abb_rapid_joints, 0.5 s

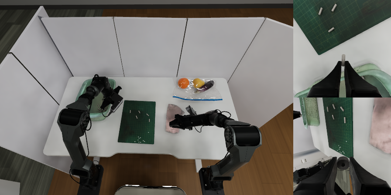R joints 1 96 -37 73 55 -47, 256 -119 120, 9 80 -60, -8 -59 -80, 21. L joints -6 110 -82 -8 62 119, 382 218 128, 5 -14 -99, -83 55 -12, 5. Camera -131 -2 993, 54 3 -84, 3 -100 -2
T_ROB_R: MoveAbsJ [0.6,95.9,-36.9,73.1,54.6,-46.7], vmax, fine, tool0;
T_ROB_R: g_MoveTo 20.9;
T_ROB_L: MoveAbsJ [-6.3,110.1,-82.3,-7.9,62.1,119.3], vmax, fine, tool0;
T_ROB_L: g_MoveTo 4.7;

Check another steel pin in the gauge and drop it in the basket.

T_ROB_R: g_MoveTo 0.0;
T_ROB_L: MoveAbsJ [2.0,113.5,-87.6,1.0,61.6,129.7], vmax, fine, tool0;
T_ROB_L: g_MoveTo 0.0;
